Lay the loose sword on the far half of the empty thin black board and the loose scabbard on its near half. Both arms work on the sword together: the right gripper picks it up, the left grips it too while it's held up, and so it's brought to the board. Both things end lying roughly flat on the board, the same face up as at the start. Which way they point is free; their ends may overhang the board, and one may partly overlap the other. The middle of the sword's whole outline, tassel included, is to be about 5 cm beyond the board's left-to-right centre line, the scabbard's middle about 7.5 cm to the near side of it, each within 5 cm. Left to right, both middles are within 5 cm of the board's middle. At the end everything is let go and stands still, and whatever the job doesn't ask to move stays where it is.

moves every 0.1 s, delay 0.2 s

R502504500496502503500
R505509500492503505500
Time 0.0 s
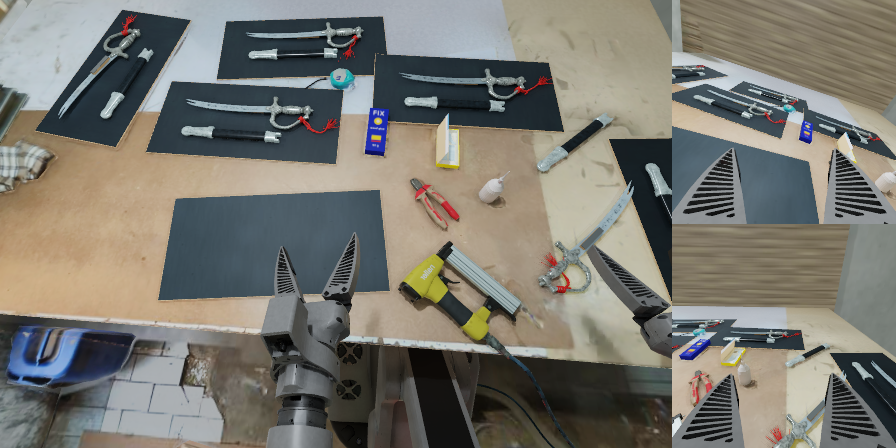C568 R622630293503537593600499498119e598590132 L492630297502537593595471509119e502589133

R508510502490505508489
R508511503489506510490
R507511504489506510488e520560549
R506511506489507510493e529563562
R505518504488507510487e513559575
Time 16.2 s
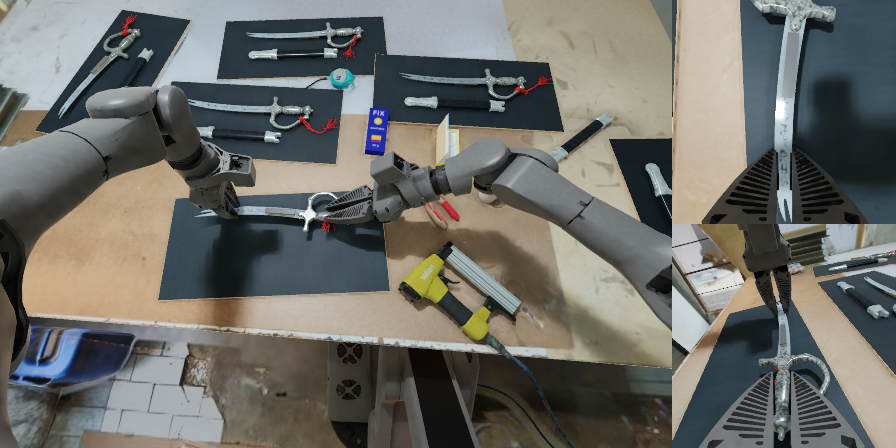C568 R493668325416554497510520597019e611609259 L437674330501600500502500400016e444538261

R500508497 L500506499
R500508497 L500507499
R500507497 L500506499
R500506497 L499504499
R500505497 L499503499
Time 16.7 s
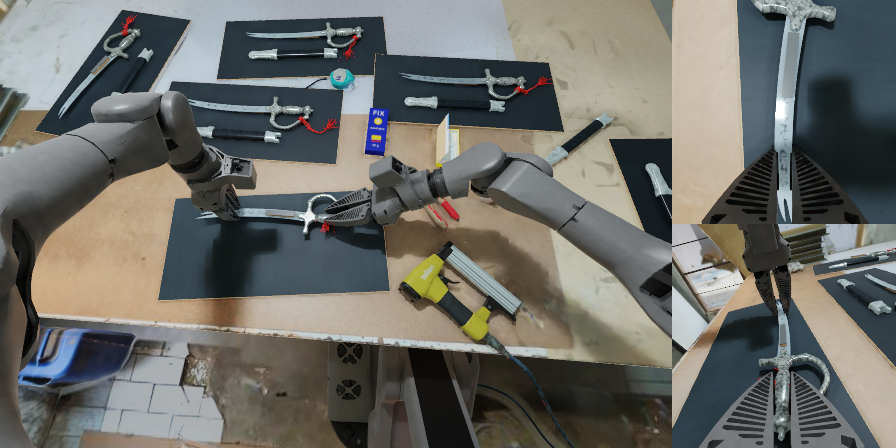C568 R493671325416554497510520597019e610610258 L437677330500600500502500400016e445539262

R500504497500500501518 L500502499500500501523
R500503497500500501518 L500502499500500501523
R500502498500500500516 L500501498500500501519
L498501496
L499501498e503498503
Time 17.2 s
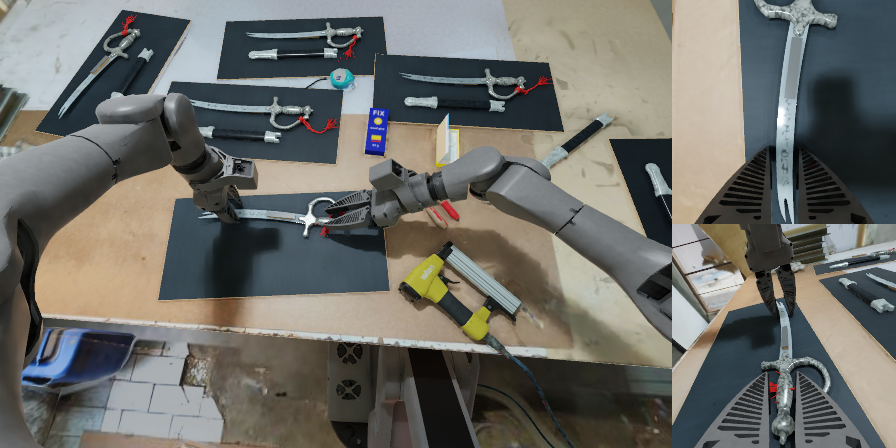C568 R493672324415553497510521597034e610610257 L437677330500600501502501400035e445539262

R501502501 L499501498e503498503
L502498502
hold
hold
hold
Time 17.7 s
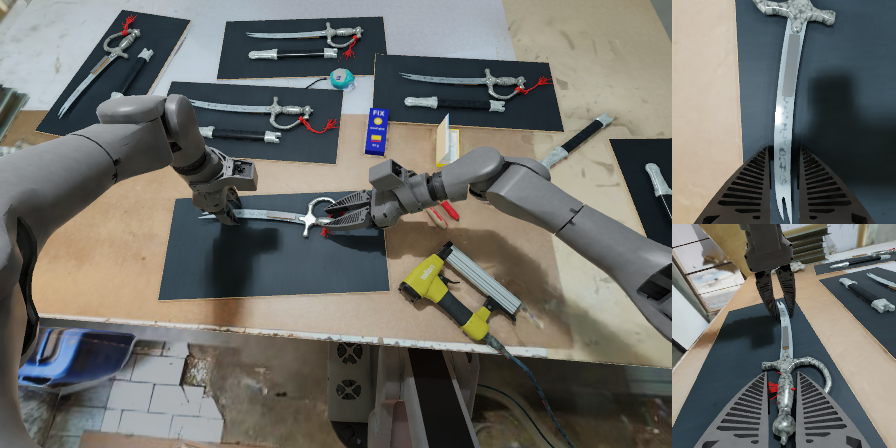C568 R493672324415553497510521597035e610610257 L437677330499600501502501400037e445539263

hold
hold
hold
R508487500 L500488500
R515474501 L499476500
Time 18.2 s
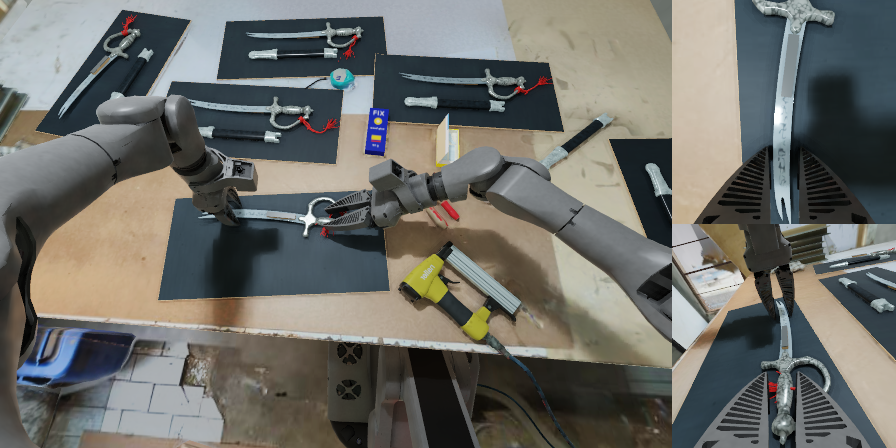C568 R493672324415553497510520597035e611610257 L437678329499600500502500400037e445538262

R525465504500502500500 L492465499
R532463507501504500500 L486460497
R534472509501507499500 L483463497
R533483508500508498500 L482470496
R530488506500508499500 L482476495
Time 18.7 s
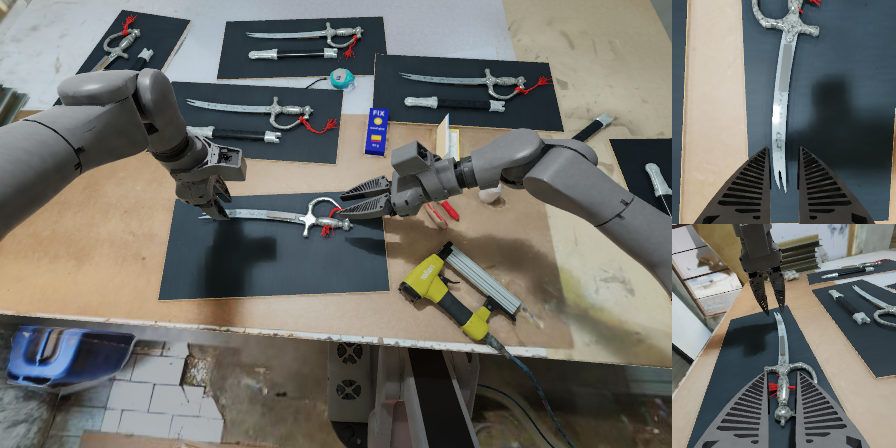C568 R503658327415553502514519597035e622610257 L434664328499600500502500400037e442532257

R531489507500509499500 L481479495
R533492508499510498500 L480481494
R531494508499510498500e515508484 L481483494e501490496
R530493507500510498506e512509483 L482485495e503489499
R530495506500510498506 L485480503
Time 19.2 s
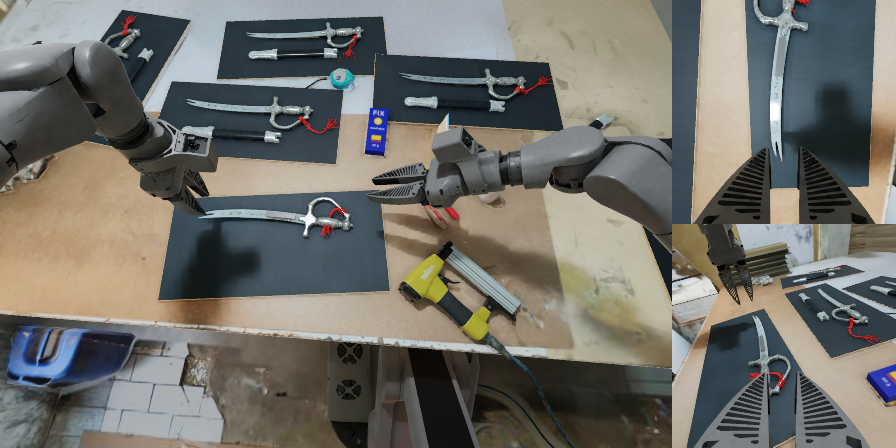C568 R520650333419555517532518593035e634611251 L425654324499600499502499400037e439529251

R529495505499510499500 L487483500
R529494506499510499500 L491492497
R530494506499510498500 L495498498e504495503
R528494506499510498500 L498500498e505495505
R528495506499510498500 L499495505
